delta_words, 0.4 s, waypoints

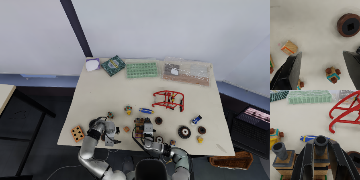R 79 914 271, 4 25 97, 100 -1 -4, 18. L -144 918 188, -2 100 2, -100 -2 3, 57. Camera 1021, 0 88 48, 100 0 0

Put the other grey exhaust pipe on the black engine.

R right 1 down 3 tipaway 0 close 15 L right 0 open 1
